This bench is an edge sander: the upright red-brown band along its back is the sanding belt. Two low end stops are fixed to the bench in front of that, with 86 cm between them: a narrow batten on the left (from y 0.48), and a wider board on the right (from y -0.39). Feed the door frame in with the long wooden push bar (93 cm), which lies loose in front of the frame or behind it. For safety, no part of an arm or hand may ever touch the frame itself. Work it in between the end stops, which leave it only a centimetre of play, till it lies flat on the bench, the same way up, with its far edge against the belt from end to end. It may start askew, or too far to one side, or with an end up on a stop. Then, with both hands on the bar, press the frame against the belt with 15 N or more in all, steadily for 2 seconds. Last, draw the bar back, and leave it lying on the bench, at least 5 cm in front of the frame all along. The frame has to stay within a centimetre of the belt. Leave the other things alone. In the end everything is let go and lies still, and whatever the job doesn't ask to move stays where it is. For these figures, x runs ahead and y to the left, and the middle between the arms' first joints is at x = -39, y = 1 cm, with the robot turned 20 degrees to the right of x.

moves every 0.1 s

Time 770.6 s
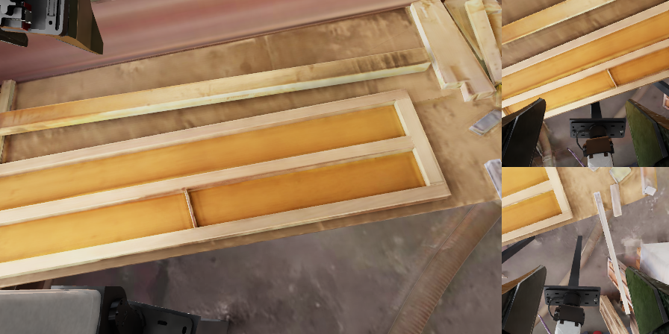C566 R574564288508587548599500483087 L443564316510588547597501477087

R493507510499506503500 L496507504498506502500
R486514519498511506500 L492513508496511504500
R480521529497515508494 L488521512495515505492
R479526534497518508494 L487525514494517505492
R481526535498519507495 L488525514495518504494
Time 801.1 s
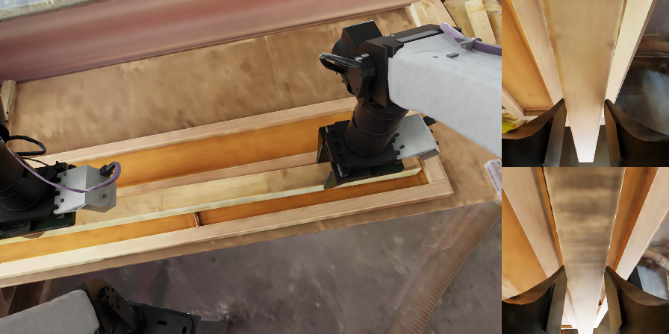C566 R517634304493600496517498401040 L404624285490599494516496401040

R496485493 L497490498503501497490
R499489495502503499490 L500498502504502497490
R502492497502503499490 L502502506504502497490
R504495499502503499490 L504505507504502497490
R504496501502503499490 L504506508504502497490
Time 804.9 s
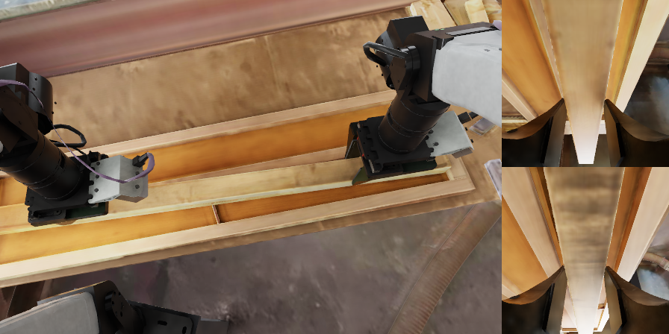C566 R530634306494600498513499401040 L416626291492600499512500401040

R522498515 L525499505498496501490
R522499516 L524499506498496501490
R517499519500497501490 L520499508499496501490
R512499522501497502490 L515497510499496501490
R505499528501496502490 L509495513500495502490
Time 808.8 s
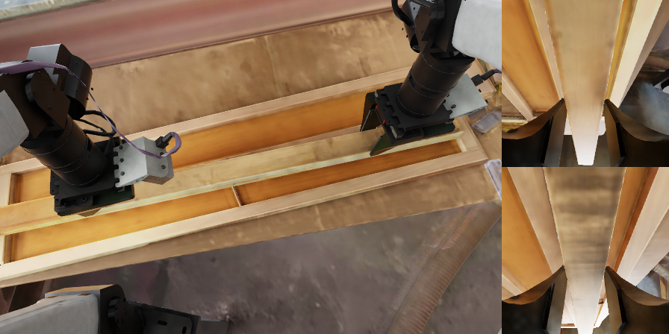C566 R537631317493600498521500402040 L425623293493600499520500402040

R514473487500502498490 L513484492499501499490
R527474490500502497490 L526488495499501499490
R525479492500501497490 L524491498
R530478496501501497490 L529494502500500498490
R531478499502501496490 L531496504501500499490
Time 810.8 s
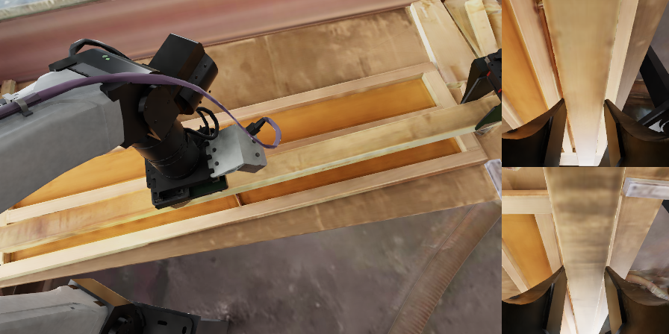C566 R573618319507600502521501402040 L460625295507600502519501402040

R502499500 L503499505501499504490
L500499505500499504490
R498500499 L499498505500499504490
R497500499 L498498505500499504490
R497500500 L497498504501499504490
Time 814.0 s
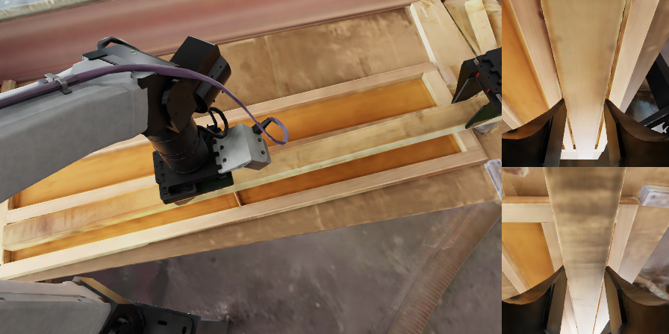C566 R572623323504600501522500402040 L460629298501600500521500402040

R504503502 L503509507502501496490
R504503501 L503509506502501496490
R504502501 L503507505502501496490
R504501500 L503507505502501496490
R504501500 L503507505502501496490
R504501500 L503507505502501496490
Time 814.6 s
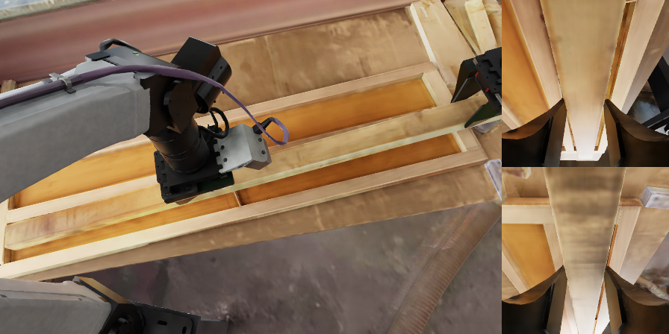C566 R572623323505600502522501402040 L460630298501600500521500402040

R504501499 L503506504502501496490
R504501499 L503503504501501496490
R503501499 L504501503501501497490
R503501498 L504500503
R503502498 L504499501
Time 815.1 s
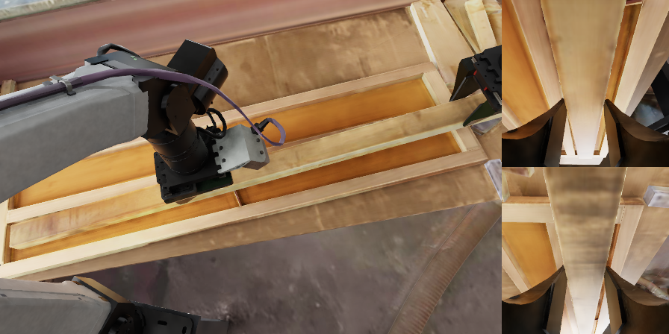C566 R572623324505600503522501402040 L460631299502600501521500402040

R503502498 L504500501
R503502498 L504499501
R502502498 L504499501
R502501498 L504499501
R502501498 L504499501
R502501498 L504499501
R502501498 L503499501
R502501498 L503499501
R501501499 L503499501
L503499501
L502499501
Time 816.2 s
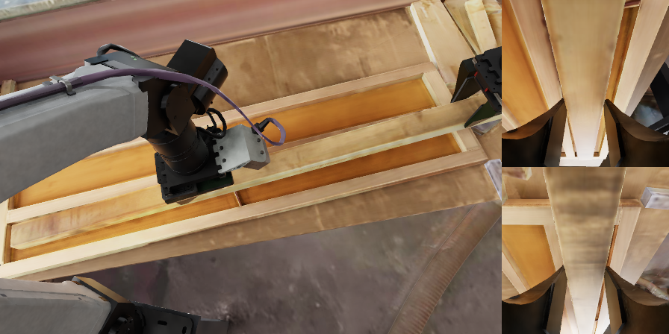C566 R572624323506600502522500402040 L460631299503600500520500402040

L502499501
L501499501
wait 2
L500499503
R499500500500501500490 L499500504501502500490
R499500500501502500490 L499500509
R499500500502503501490 L498500513502504500490
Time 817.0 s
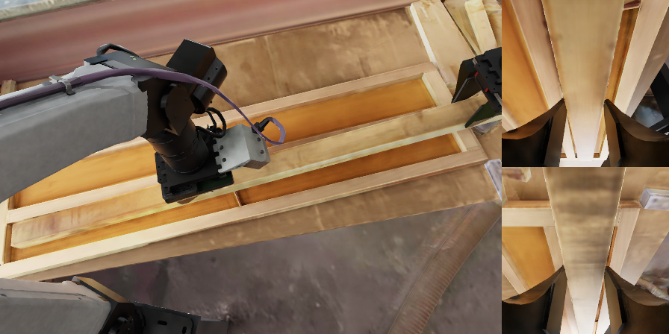C566 R572624323506600501521500402040 L460631299504600501520500402040

R499500499503504501490 L497500517503505501490
R499500499504505501490 L496499521504505501490
R499498500504506501490 L496498524504506502490
R500493502505506501490 L496496528505506502490
R501490504506507500490 L497495532505507502490
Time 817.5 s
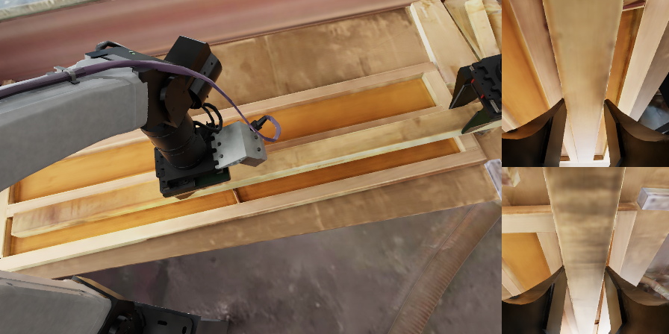C566 R572626322506600499517498402040 L459633302505600499516499401040

R501490504506507500490 L497495533505507502490
R501490504506507500490 L497495533505507501490
R500489504507507500490 L497494532506507501490
R500488503507506500490 L498494528506506501490
R500487503506505500490 L498495526505506501490
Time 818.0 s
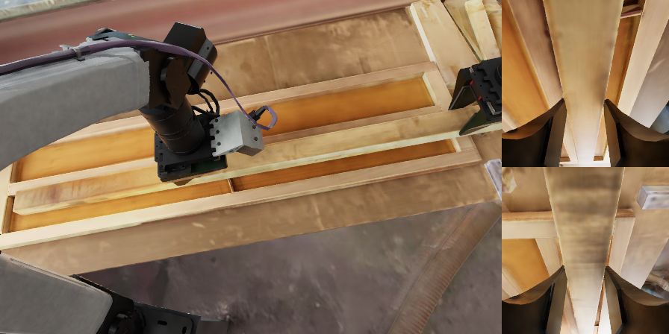C566 R572628322506600499512498401040 L458633308505600499511499401040

R500485504507505500490 L499494526505505501490
R500485504507505500490 L499494526505506501490
R500485504507505500490 L499495524505505501490
R500485504506504500490 L499495522505505501490
R500488505505503500490 L499497521504504501490
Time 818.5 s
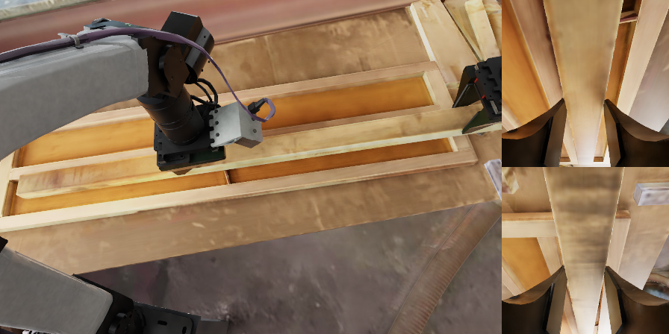C566 R573625322507600502508501400040 L458632313506600502507501400040

R498493504503502501490 L499498517503503502490
R498497503 L498500513502502502490
R497498502 L498500510502502503490
R497499502 L498500510502501503490
R497499502 L498500510502501503490
R497499502 L498500510502502503490
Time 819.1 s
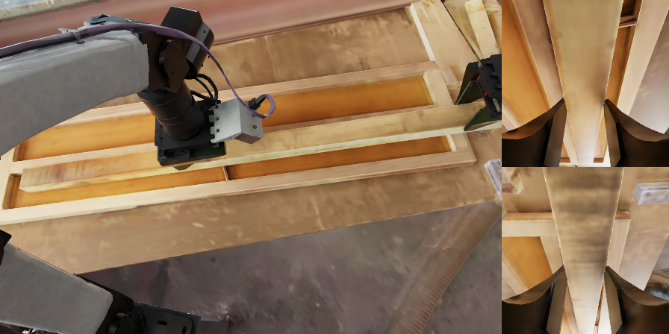C566 R573624322507600503507502400040 L459632314506600502506502400040

R497499502 L497500509502501503490
R496499501 L497499506
R496499500 L497499504
R497499500 L497499504
R497499500 L497499503
R498499500 L497499503
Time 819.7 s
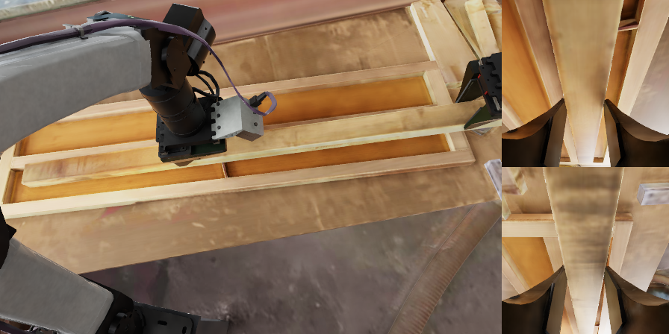C566 R573624323507600504506504400040 L459632316506600503505503400040

R498499500 L497499501
L497500501
R498499499 L497500500
L498500500
L498500500
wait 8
R500499498 L500496496
R500498497499500501490 L500492494499500501490
R491498491498499502490 L490487488499499502490
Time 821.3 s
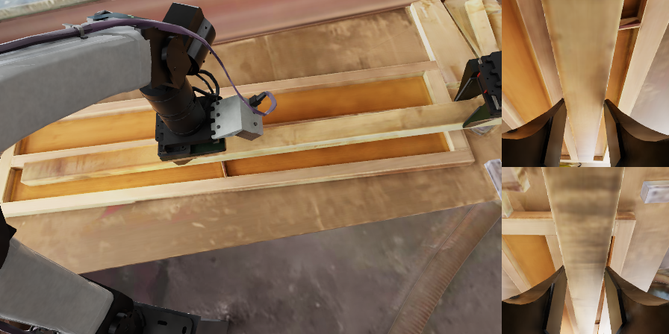C566 R573624324506600505506505400040 L458631317504600504505504400040

R481498486498498503490 L480482482499498503490
R469500480498498503490 L468482475499498503490
R459504477498498503490 L458485469498498503490
R457509478497498502490 L457492467498498503490
R458513478496498501490 L458497466497497502490
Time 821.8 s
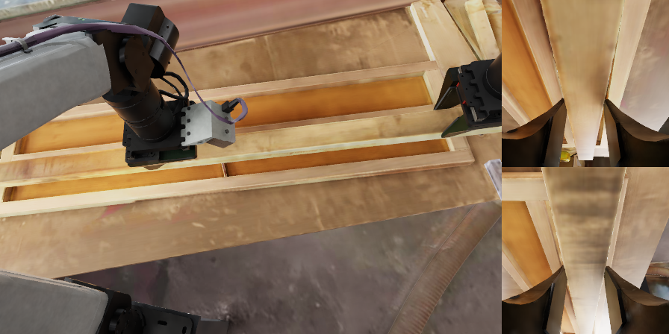C566 R561621318502600507505506400040 L446627312500600506504506400040

R460514478496498501490 L460500466497498501490
R462513479497498501490 L462499468497498500490
R462512478498498501490 L463499468
R462512478 L463499467498498500490
R466512479 L467500467
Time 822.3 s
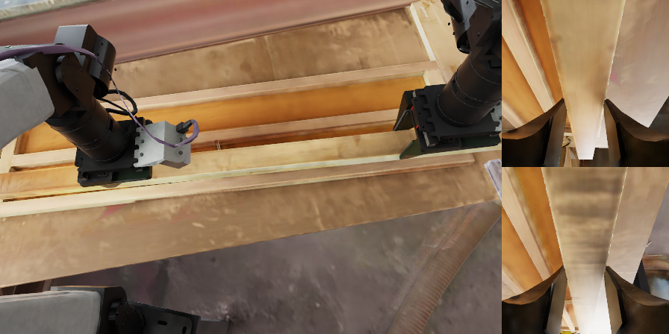C566 R545623310499600506505506400040 L430626304498600505504505400040

R472515473 L473504460499498500490
R478518467500498499490 L479507455500498500490
R488517473 L489507462
R496518476 L497510466501498499490
R501520481502498498490 L503512470502498498490
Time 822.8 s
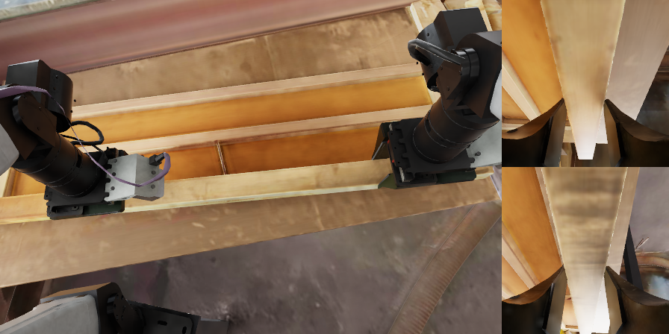C566 R537626299498600506506506400040 L422627293497600505505506400040

R503522479502498498490 L505515468502498498490
R503523486502498498490 L505517476502498498490
R502523496502498498490 L504517486503498498490
R502524501502498498490 L504518490502498498490
R502519504502498498490 L503514492502498498490
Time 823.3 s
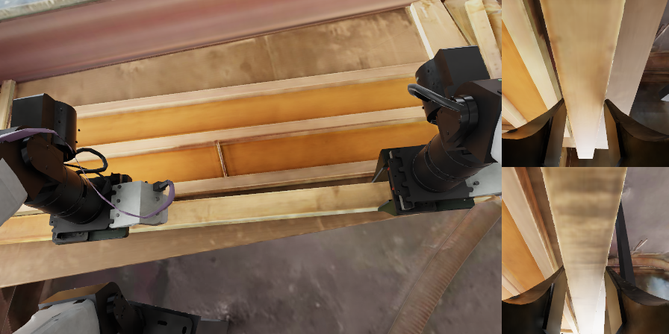C566 R537631293498600507506508400040 L422632287496600507505507400040

R502517507502498498490 L503511497502498498490
R501515510502498498490 L503509500502498498490
R501517511 L503510500
R501518510 L503511498499498497490
R502518510499498498490 L504511497498498497490
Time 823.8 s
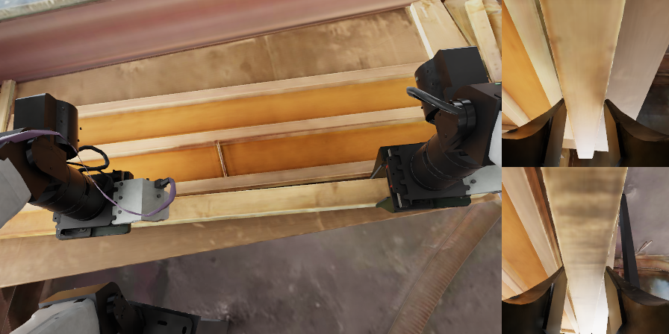C566 R537632295497599510505510401040 L422633289496599510504510401040

R501517511498498498490 L504510498498498497490
R502515510499498497490 L504508497499497498490
R502513510500498497490 L504506496500497498490
R502511510500498497490 L504504495500497498490
R502511510500498497490 L504504494500497497490
R502511510500498497490 L504504494500497497490
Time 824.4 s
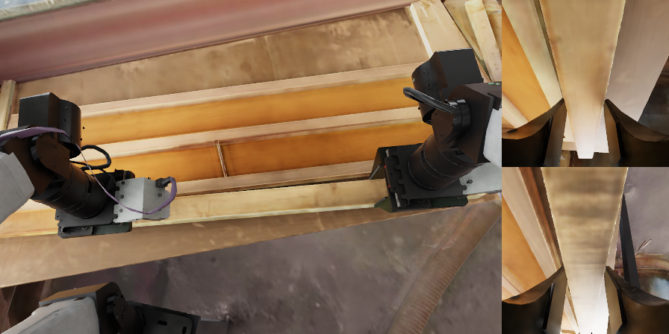C566 R537633295497600509505509401040 L422635290496600508504509400040

R502511510500498497490 L504504494500497497490
R503510509500498497490 L504504494499498498490
R504508505500498497490 L505504495499498497490
R504505502500499497490 L505503495499499497490
R505503501 L505502496500499497490
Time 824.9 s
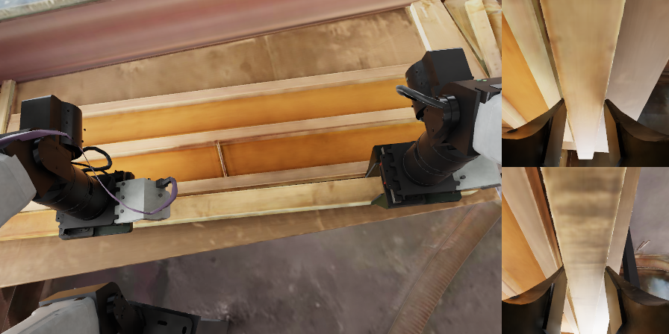C566 R536635297497600508507508401040 L422635289495600508506509401040

R505501501 L505501497500500497490
R504501500 L505501498
R504501500 L505500499
R503501500 L504500500
R503501500 L504500500
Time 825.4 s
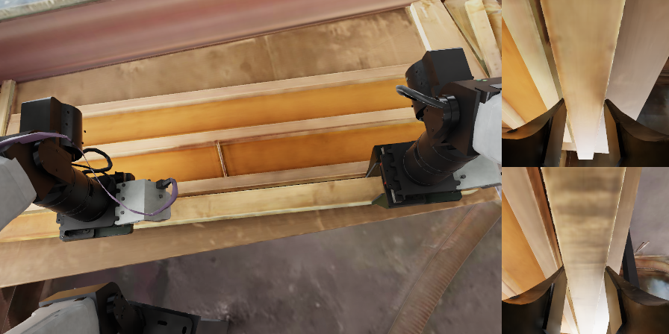C566 R537635297498600508507508401040 L422636289495600509506509401040

R502501500 L504500499
L503500499
L502500499
hold
hold
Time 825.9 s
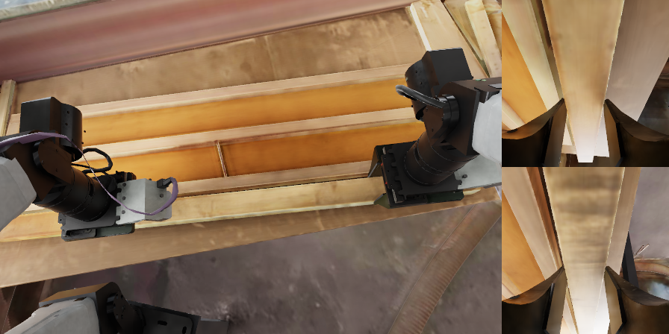C566 R538636297500600508507508401040 L423636289497600509506509401040

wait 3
R498500502 L499500501
R498500505 L499501503
R498500511 L498501509
R497499517 L498502514
R497498521502500501490 L498501518500500500490
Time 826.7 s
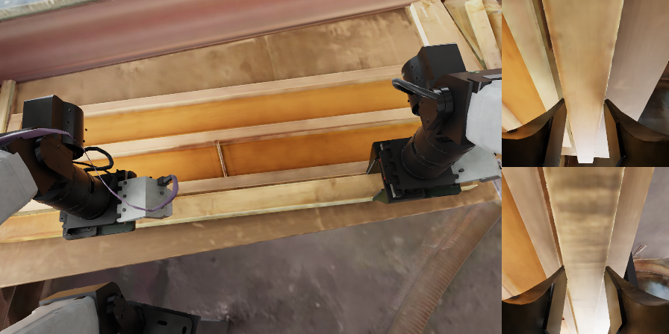C566 R537637300500600506508506401040 L423636290498600508507508401040

R497496523503499501490 L498499520502499501490
R498495525504499501490 L499498519
R498495528504498501490 L499497519503498501490
R498495530505498501490 L498497521504497502490
R499495529505498501490 L499497521504497502490
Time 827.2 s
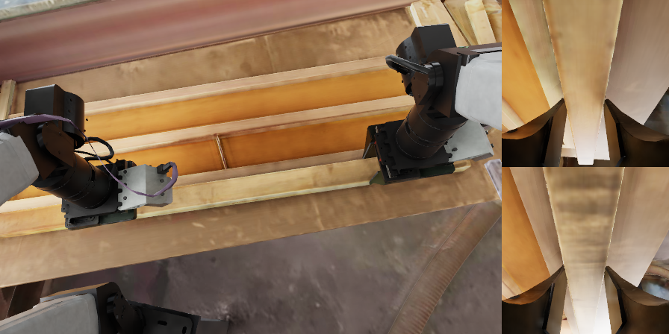C566 R537637307500600507512507401040 L423636294499600508511508401040

R499496528505499502490 L499497522504498502490
R499496528504499502490 L499497522503498502490
R499496529504498502490 L500497522503498503490
R499495530505498502490 L500497523504498503490
R498495530506498502490 L499496525505498503490
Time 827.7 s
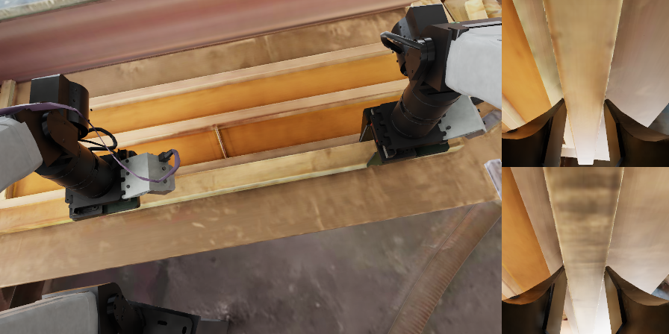C566 R537637315500600507515507401040 L423636297499600509514509401040

R498495530506499503490 L499496526505498503490
R497495532508499503490 L497496530507499504490
R496495534510500504490 L496496534509499504490
R495495536512500504490 L495496538511500504490
R494494539513500504490 L494496543513500505490
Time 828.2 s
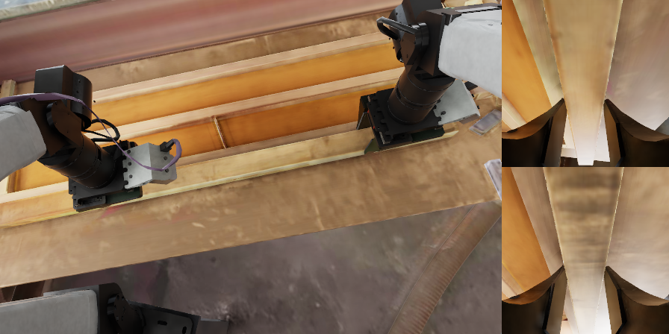C566 R537637321500600510517509402040 L423637301498599510516510402040

R493494543515500505490 L493495547515500505490
R493493546517501505490 L492494549516500506490
R493492547518501505490 L491493551516501506490
R492491547518501505490 L491492552517501506490
R494491540515501505490 L492492545514501506490
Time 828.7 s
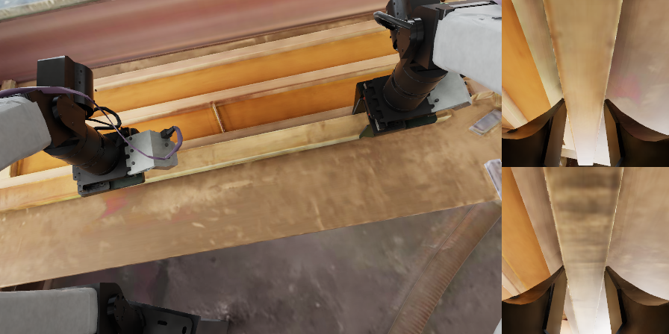C566 R536637330499598518517518403040 L423637309497598518516518403040

R494491539515501505490 L491491543514500506490
R494491538515501505490 L491491542514500506490
R494491537515501505490 L491491542514501506490
R494491536514502505490 L491491541514501506490
R494491534513502505490 L490491541513501506490
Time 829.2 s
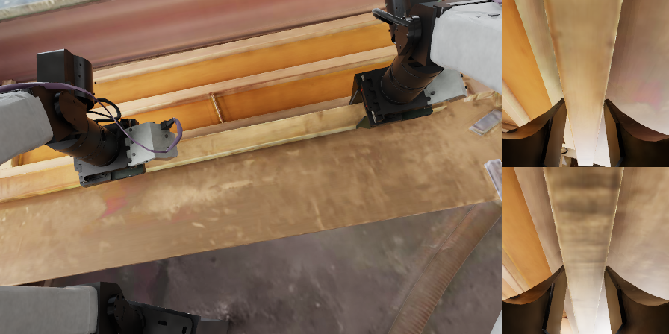C566 R535637334498597523517523404040 L422637314497597523516523404040

R494491532513502504490 L490491540512501506490
R494491530512502504490 L490491539512502506490
R494491529512503504490 L490491538512502506490
R494491527511503504490 L490491537512502505490
R494491526511502504490 L490491535511501505490
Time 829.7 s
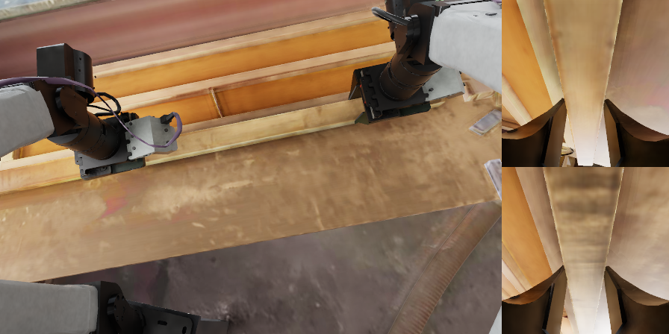C566 R535637337497597526516526405040 L422637318497597525515525404040

R494491525511502504490 L491491533511502505490
R494491524510502504490 L492492531510501505490
R494491523510502504490 L492492529510501505490
R494491522509502503490 L492492528510501505490
R495491521509502503490 L492492528509501505490
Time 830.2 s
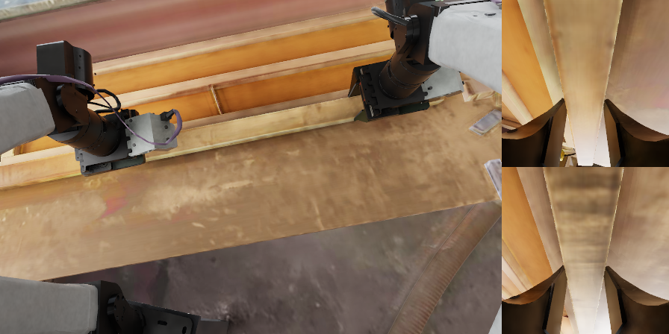C566 R535637338497596528515528405040 L421637320496596527514527405040

R495491519508502503490 L493492525509501505490
R495491518508501503490 L493492522508501505490
R495491517508501503490 L493492518508500504490
R495492517508500503490 L493492517508499504490
R495492517508500503490 L493492517508499504490
R495492517508500503490 L494492517508500504490
R495490520509500503490 L493491520509500504490
R494489523511500503490 L493490523511499504490
R494486530515500504490 L492487530515499504490
R493483536518500504490 L491485535518499505490
R492482538519500504490 L491484537518499505490
R492481542521500505490 L491483541521499505490
R492479545522500505490 L490482544522499505490
R491478548524500505490 L490480547524499506490
R491477551525500505490 L489479550525499506490
R491476553526500505490 L489479551526499506490
R490475555527500506490 L489478554527499506490
R490474558529500506490 L489477557529499506490
R490473559529500506490 L488476557529499506490
R490473559529500506490 L488476557529499506490
R490473559529500506490 L489476557529499506490
R490473559529500506490 L489476557529499506490
R490473559529500506490 L489476557529499506490
R490473559529500506490 L488476557529499506490
R490473559529500506490 L489476557529499506490
R490473559529500506490 L489476557529499506490
R490474558529500506490 L489476557529499506490
R490473559529500506490 L488476557529499506490
R490473559529500506490 L489476557529499506490
R490473559529500506490 L489476557529499506490
R490473559529500506490 L489476557529499506490
R490473558529500506490 L488476557529499506490
R490474559529500506490 L488476557529499506490
R490473559529500506490 L489476557529499506490
R490473559529500506490 L489476557529499506490
R490473559529500506490 L489476557529499506490
R490473559529500506490 L488476557529499506490
R490473559529500506490 L489476557529499506490
R490473559529500506490 L489476557529499506490
R490473559529500506490 L489476557529499506490
R490474558529500506490 L488476557529499506490
R490474559529500506490 L488476557529499506490
R490474558529500506490 L489476557529499506490
R490473559529500506490 L489476557529499506490
R490473559529500506490 L489476557529499506490
R490473559529500506490 L488476557529499506490
R490474559529500506490 L489476557529499506490
R491476552526500505490 L490479551526499506490
R492478546524500505490 L491481545524499506490
R494484532517500504490 L492487531517499505490
R496490518511500503490 L495493516511499503490
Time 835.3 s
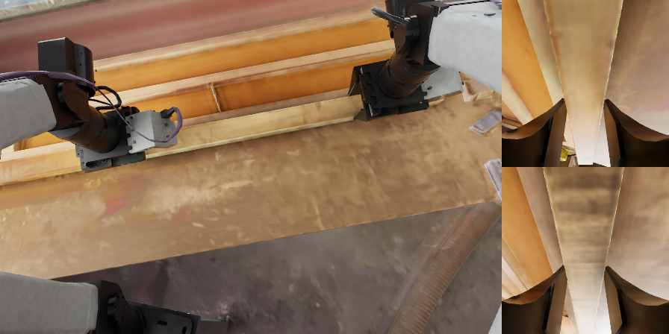C566 R535637338497596528514528405040 L421637321496596527514528405040

R496490517511500503490 L495493516511499503490
R498494503505500502490 L497497501505499502490
R500498489498500501490 L499501487498499501490
R501499487 L499501485
R503499472492500500490 L502501470492499500490
R505498457487500499490 L505501455487499499490
R505498457487500499490 L505501455487499499490
R508499444482500498490 L507502441482499498490
R511498433479500497490 L510505429478499497490
R514499423475500495490 L512508419474499496490
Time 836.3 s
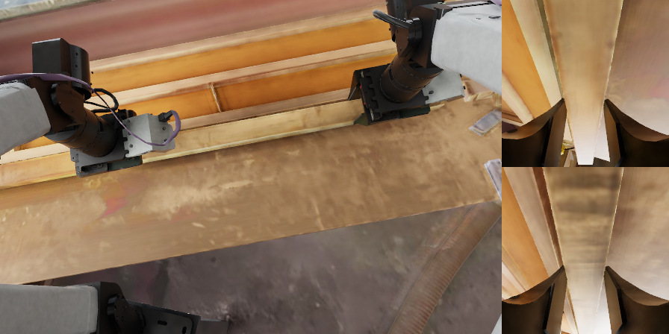C566 R535636334496597525514525404040 L421634316495597525514525404040

R513499429477500496490 L512509427476499496490
R514499427476499495490 L513509425475499496490
R513501433478499496490 L512512430477499496490
R513503433478499496490 L512514431477499496490
R512504441480499496490 L511514439479500496490
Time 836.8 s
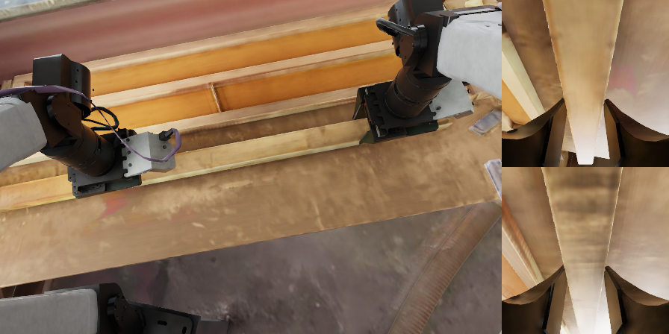C566 R536637325498599516515516402040 L422635307496599516515516402040

R510505446482499497490 L510514446481500496490
R509504449482499497524 L509512449482500497524
R509504450483499497524 L509511450482500497524
R509504451483499497522 L509510452483500497522
R509503453484497497500 L509509452483500497500
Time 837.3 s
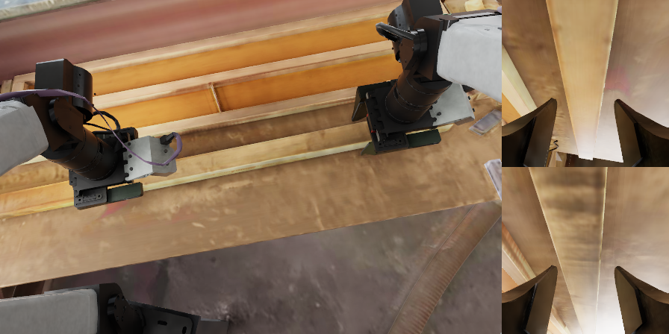C566 R536638323498599514512514402063 L422636305496599515515515402063

R510502455484497497500 L509509452483500497500
R510502455485496497500 L509510452482500497500
R509500458486496497500 L508509455483500497500
R508492464487496497500 L506499463485499497500
R507485469488497497500 L505490468487499497500
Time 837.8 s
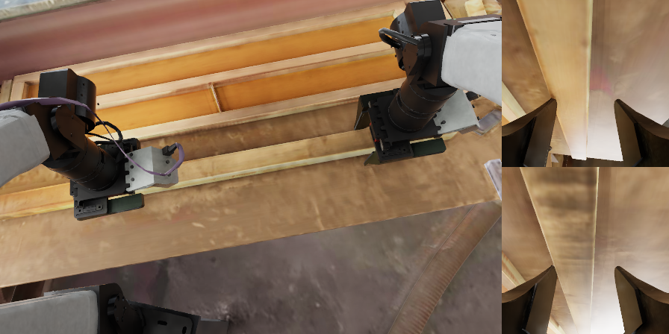C566 R536637318498600509513509401063 L423637299497600509514509401063

R507472470489497498516 L505476467488499498516
R507460470491498498516 L505462469491499498516
R507447472494498498510 L505448472493499498510
R506440476496499498500 L505443472493499498500
R505456481495499498500 L505461473491499498500
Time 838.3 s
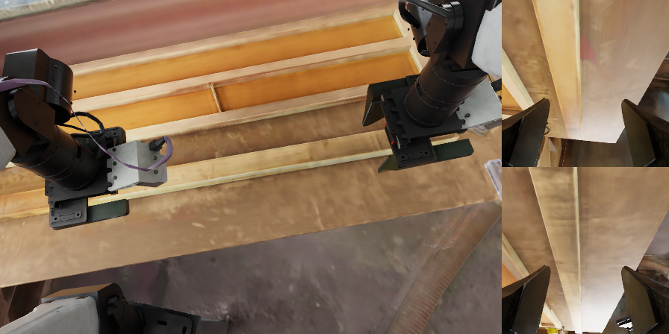C566 R537622311498600506515507401078 L424622295496599510514510402078

R505476485494499498500 L505480474489499498500
R505494486492499498500 L505494476488499498500
R505499488493499498500 L504496482490499498500
R505499491494500498500 L503496486492499498500
R505499493495500498500 L502495488494499498500
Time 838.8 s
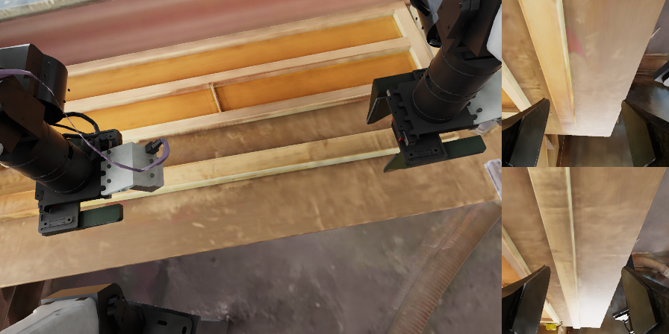C566 R537618308498600503515504401078 L425619291497600504514505401078

R504499495496500498500 L502496490494499498500
R503500497497499498500 L502498492495499499500
R503503498 L502500494497499499500
R502504499 L501501496
R501505499
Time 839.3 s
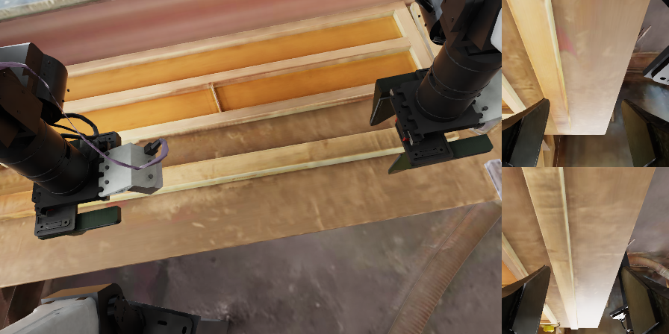C566 R538617307499600501516501401078 L425618289498600500515500401078

R500504500
R500502501
hold
hold
hold
